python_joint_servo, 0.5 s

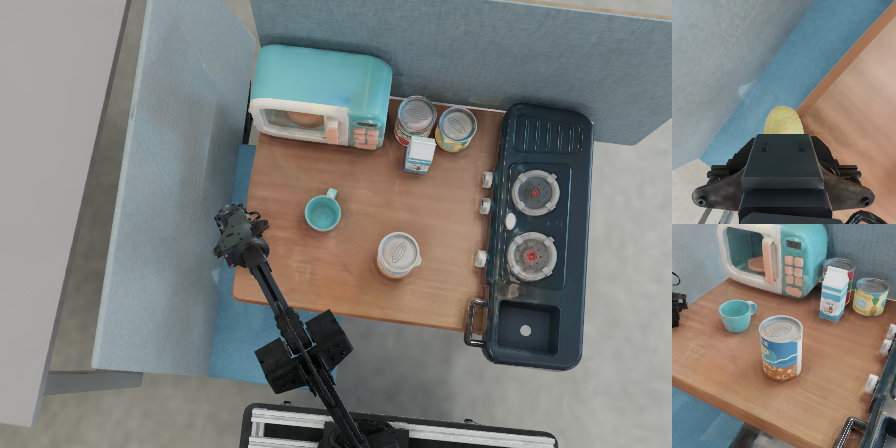R joints 35 32 1 4 54 -6, 310 230 14, -3 5 -100, 62 -78 -6, 31. Camera 123 54 1099, 21 2 -98, 10 -100 0
arm.servo_j([0.614, 0.565, 0.017, 0.072, 0.947, -0.099])
arm.gripper.move(0.031)

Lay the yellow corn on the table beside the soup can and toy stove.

arm.servo_j([0.572, 0.525, -0.038, 0.069, 1.071, -0.098])
arm.gripper.move(0.000)
